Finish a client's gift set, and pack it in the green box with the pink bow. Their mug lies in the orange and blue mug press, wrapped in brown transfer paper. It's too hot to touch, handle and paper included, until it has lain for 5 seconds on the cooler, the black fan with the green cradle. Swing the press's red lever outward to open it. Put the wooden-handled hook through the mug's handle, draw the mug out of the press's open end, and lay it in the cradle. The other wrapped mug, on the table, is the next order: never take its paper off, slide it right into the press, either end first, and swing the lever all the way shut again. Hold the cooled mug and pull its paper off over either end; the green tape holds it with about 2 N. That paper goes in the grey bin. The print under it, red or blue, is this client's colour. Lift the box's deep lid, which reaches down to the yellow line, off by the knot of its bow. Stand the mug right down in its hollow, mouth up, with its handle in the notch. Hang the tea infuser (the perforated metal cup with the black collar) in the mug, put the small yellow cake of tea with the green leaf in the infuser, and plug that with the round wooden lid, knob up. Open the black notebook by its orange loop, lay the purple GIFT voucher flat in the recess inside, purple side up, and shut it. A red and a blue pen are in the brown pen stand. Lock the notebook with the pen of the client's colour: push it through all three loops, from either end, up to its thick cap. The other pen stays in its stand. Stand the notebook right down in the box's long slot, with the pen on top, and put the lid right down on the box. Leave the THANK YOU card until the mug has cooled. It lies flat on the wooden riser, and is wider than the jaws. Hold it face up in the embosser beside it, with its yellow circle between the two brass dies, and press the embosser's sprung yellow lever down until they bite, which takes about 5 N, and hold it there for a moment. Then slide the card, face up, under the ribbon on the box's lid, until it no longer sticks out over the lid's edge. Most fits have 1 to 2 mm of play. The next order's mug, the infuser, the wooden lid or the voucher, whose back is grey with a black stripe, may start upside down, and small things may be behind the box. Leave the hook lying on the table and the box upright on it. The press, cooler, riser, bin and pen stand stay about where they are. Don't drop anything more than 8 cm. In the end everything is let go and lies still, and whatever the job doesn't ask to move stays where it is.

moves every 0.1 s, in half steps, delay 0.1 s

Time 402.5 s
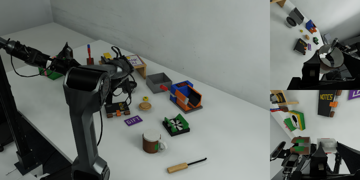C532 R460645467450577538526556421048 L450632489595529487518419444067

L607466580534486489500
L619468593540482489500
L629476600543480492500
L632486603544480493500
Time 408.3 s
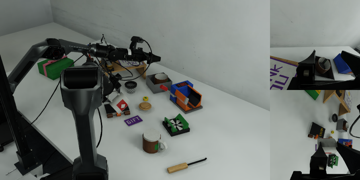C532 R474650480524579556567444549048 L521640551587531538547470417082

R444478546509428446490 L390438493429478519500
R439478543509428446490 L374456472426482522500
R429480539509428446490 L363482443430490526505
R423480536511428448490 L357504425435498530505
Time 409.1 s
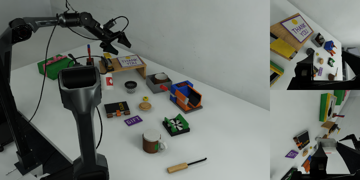C532 R455642491512560579481423561048 L481628537570571512568441457086

R465504507502474482490 L376532381469540519500
R479506504500486492490 L381532378472546514500
R486508503499494496490 L395526387477546508500
R489508503 L409522396482546501500
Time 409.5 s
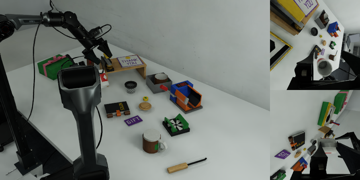C532 R451641492507557582466425556048 L461632519562577487565440454086

R490508501 L434514419487538498500
R491508503 L451512436490532496500
R493506501 L472506460493520499500
R496504501 L482504476496512499500
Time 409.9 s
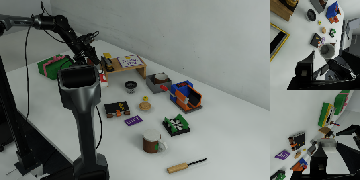C532 R450642492506558581465425556048 L452634507559575471556436447086

L487502484497508500500
L489502489497506500500
L492502489496506501500
L492502489496506501500
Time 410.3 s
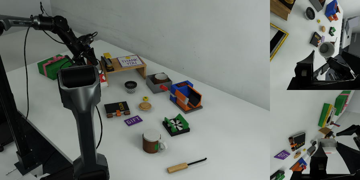C532 R450642492506558581463426556048 L451634507559575470554435446086

L493502490
L493502493
L496500496
hold
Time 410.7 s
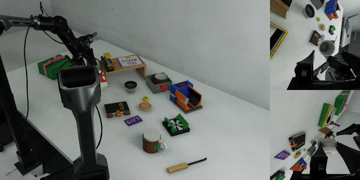C532 R450642492506558581464425556048 L450634505558575467553435446086

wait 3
L511508497
L521514496500498497500
L533524493
L538536491
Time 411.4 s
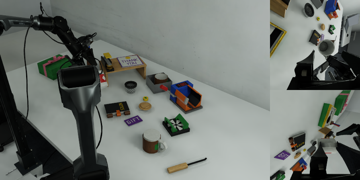C532 R450642492506558581464425556048 L451635504558574467553434446086

L537540492
L530538493
L520526497
L513518502
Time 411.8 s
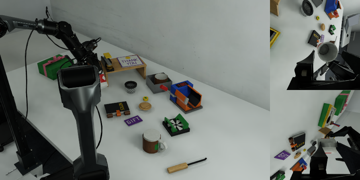C532 R450642492506558581464425556048 L455639502559574466552434447086

L508512503500498500460
L508510503500500500460
L508510503501500501460
L508508500501500501460
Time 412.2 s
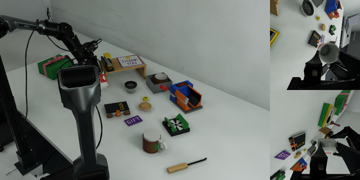C532 R450643492506558581464425556048 L455640502559574467553434447062

L507506501500500500460
L507504501501500499460
R497496503 L504502501
R496494501 L504502501
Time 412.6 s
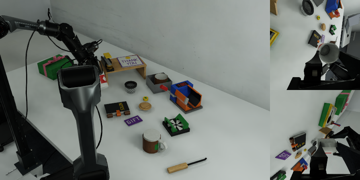C532 R450643492506558581465425557048 L456641502559574466553434447062

R496494501
R496496501
R496496501
R496496501
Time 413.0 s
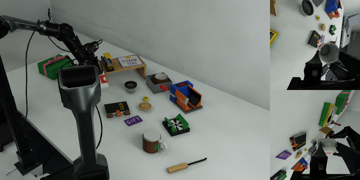C532 R450643491507559581465426557048 L456641502559573466552434447062

R496496501
R496496501
R496496501
R494496500
R494496500
R494496500
R496498501
R496498501501498501516
R496498501501498501516
R496498501501498501513
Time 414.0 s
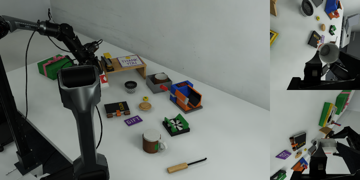C532 R450643492506558581463426556055 L457641502559573467552434446062

R510502499 L496498499
R511504497500506503500 L496498499
R510504499500506503500 L496498499
R510504499499506501500 L497498497
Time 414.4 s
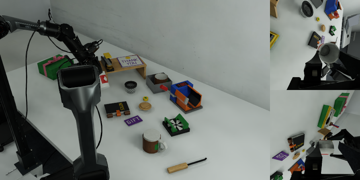C532 R448642492504558582462425555062 L457641503560573468552434446062

R510504499 L497500497
R509504497 L497498497
R507492482
R505482468
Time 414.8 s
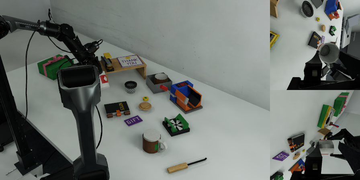C532 R448642492504557582463425555062 L457641503560573468552434446062

R506472455 L500504508
R505470448 L500512517
R526480452496512504500 L495518538510506499490
R547490460496520510500 L491522556518512499490
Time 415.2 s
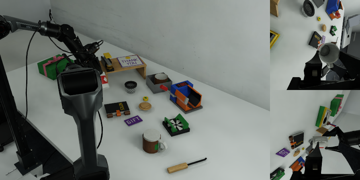C532 R448635486504556583464423553062 L457643504559574467553434446062

R584494463496538521500 L476518582537528498490
R614492465497552528500 L464516597554540498490
R636490456500564540500 L446512611565552501490
R648492448502572545500 L435510619569558505490
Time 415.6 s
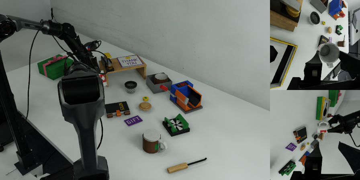C532 R461631481513556582485419557062 L452646517555580475543447427062

R646494438505574548500 L422508624568562512490
R641494432506576550500 L414506626568562518490
R632496424511574551500 L415506611558556519490
R625498417514574551500 L421506597546550519490
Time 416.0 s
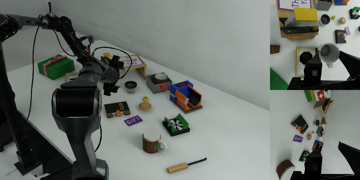C532 R485626473531556576529418549062 L440648537543590490517481403062

R613500409518574550500 L443510567531536515490
R603500405521574550500 L460514545521524510490
R592502399523572550500 L479510524511514506490
R583502396525572548500 L491504511506506503490
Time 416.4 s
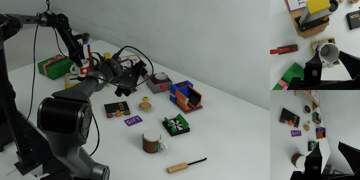C532 R504622459546557568565426518062 L431650548535594498498498400062

R571504395528570548500 L496502504
R563504393532570547500
R549504393536568546500
R539504394539568546500
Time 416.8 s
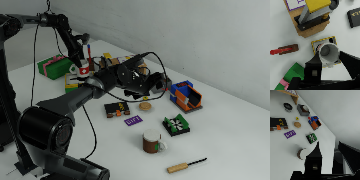C532 R517619442558558558580445475062 L430651549534594498497499400062

R527504396542566543500
R518504398545564543500
R510506410543558539500
R502506422541552533500
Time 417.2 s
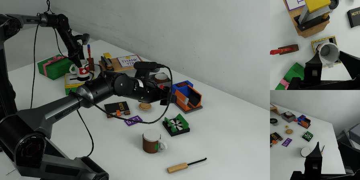C532 R523616425566557549571473435062 L430651549534594498496499400062

R496510445532540527500
R495510458525530520500
R495514477514516514500
R496516490504508510500
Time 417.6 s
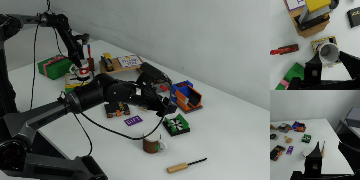C532 R524614415571555545556495417062 L430651549534594498496499400062

R496516496501502507500
R497518497499502507500
R497516497496500504500
R496516499
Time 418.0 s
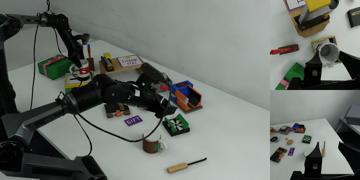C532 R523614414571555545554499416062 L430651549534594498496499400062

R499514499
R499510499
R500506500
hold
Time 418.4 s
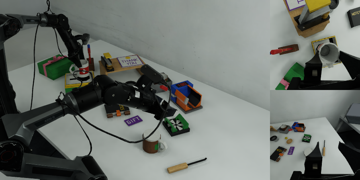C532 R523616414570556544554499416062 L430651549534594498496499400062

hold
hold
L501506504494500506490
L503512506489500511490
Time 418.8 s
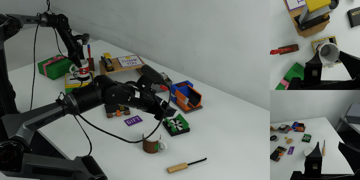C532 R523616414570556544554499416062 L430651549534594498496500400062

L500516506483498517490
L497520500479496518490
L497518497483496514490
L499518496490498510490
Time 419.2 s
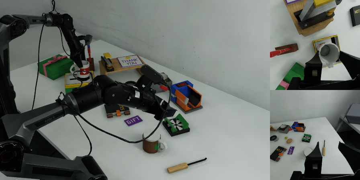C532 R523616414570556544554499416062 L430653551527596492497493400062

L499516496494498506490
L500516497
L503512497
L506512500
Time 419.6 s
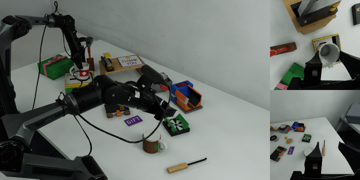C532 R523616414570556544554499416062 L430655552524596490498490401062

L507510499
L508512500
L510512502
L510514502
L508516500500500497490
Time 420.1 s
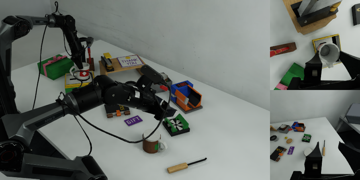C532 R523616414570556544554499416062 L430655552524596489498489401062

L507516499
L506518500503500494490
L504520499503500494490
L506520497504500493490
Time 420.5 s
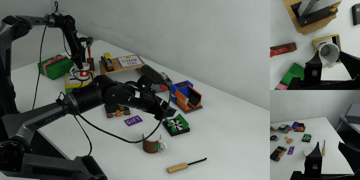C532 R523616414570556544554499416062 L430656552525596490498490401062

L506522497503498494490
L506522497503498494490
L506524500503498494490
L504524499503498494490
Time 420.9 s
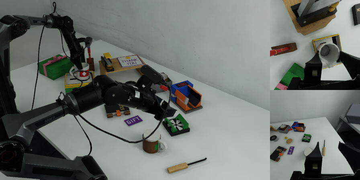C532 R523616414570556544554499416062 L430656551527596492497493400062

L504526499501498493490
L504526499503498492490
L504528499504498493490
L504530499504500493490
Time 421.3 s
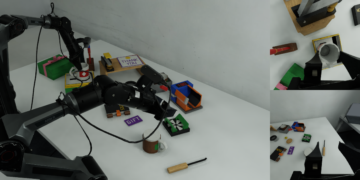C532 R523616414570556544554499416062 L429656551531595495497495400062

L503532497504500493490
L503532497504498493490
L503534497504498493490
L503544497503498494490
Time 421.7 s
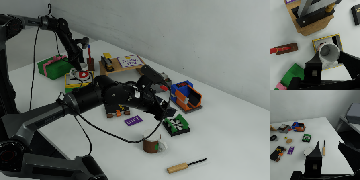C532 R523616414570556544554499416062 L429656550534594498497499400062

L504552499
L506562500
L504572501
L503570500494496503490
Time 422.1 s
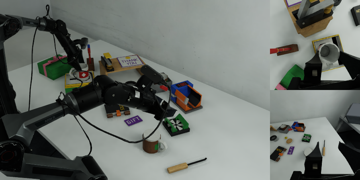C532 R523616414570556544554499416062 L429656550539592500496502400062

L497568500494496506490
L492564500494496508490
L486564500493498510490
L482566498493498513490
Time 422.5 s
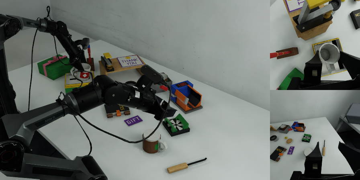C532 R523616414570556544554499416062 L432657550542591501496503400062

L480564500493498513490
L480564500493496513490
L480564500493496513490
L479564501493496513490
L479564501493496513490
L479564501493496513490
L479564501493496513490
L477564500493496513490
L500500500500500500490
hold
L497508500
L496508501
L489500500497498506490
L483492500496498510490
L479486498493496513490
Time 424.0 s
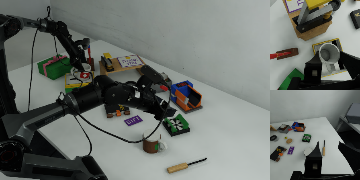C532 R523616414570556544554499416062 L432657550542591501496504400062

L476480498491496514490
L483484497491496508490
L493488496494498503490
L499492496
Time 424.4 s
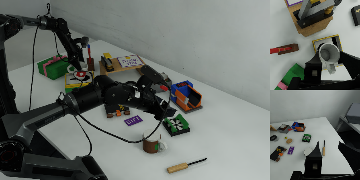C532 R523616414570556544554499416062 L429655550535594499497500400062

L501494496
L503494497
L503494497
L504494499
L503494497
L503496497
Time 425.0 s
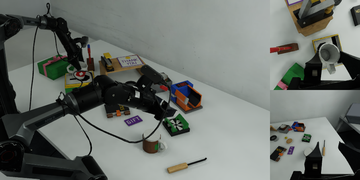C532 R523616414570556544554499416062 L428655550535594499497500400062

L501498499
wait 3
L501496499
L504492499
L504490499
L504492499
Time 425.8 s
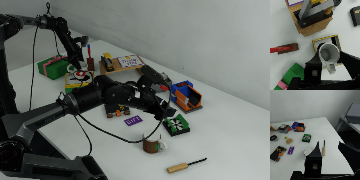C532 R523616414570556544554499416062 L429654550535594499497500400062

L501496499
hold
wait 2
L501500499497498491490
L503502500493498484490
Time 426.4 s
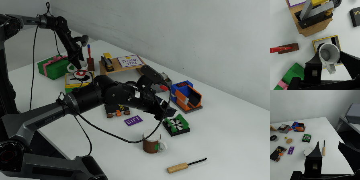C532 R523616414570556544554499416062 L429653550536593499498499400062

L504502499490496479490
L501504499489496477490
L503506500489496477490
L504506501492496477490
